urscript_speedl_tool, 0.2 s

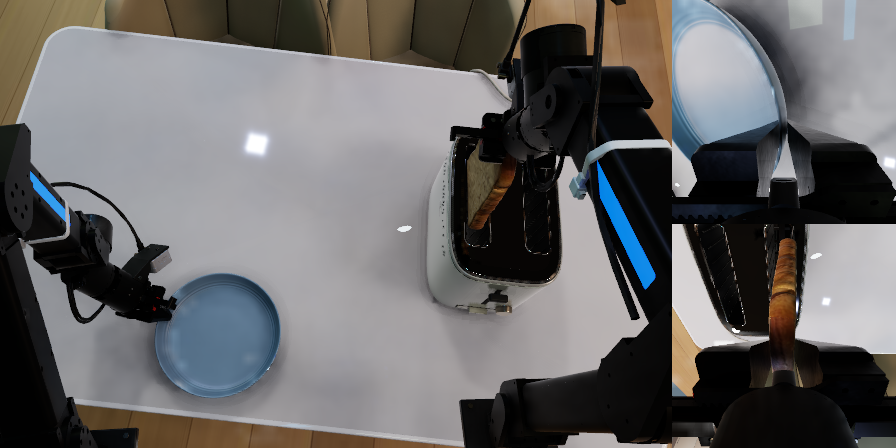R 258 606 372, 6 93 36, -99 2 10, 19. L -245 911 213, 45 88 -14, -85 47 25, 7. Camera 940, 5 92 39, 100 -5 0

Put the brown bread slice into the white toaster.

speedl(in_tool([-0.004, -0.007, 0.002, 0.07, 0.02, -0.01]), a=5) # right
rq_move(255) # right
speedl(in_tool([-0.003, 0.007, 0.013, 0.00, 0.00, 0.00]), a=5) # left
rq_move(255) # left
